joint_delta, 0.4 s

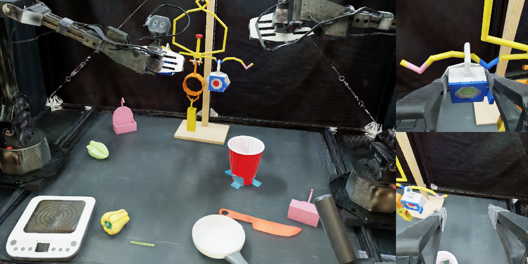R joints 9 -17 12 -63 96 83, 145 -182 384, 89 9 -45, 14 -99 8, 54. L joints 5 0 23 80 75 -107, 240 116 278, 96 -8 -25, -10 -99 -7, 45. Camera -808 -98 618, 88 9 -47, 12 -99 4

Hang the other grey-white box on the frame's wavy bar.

R500500500500500500499 L496533472499503499455
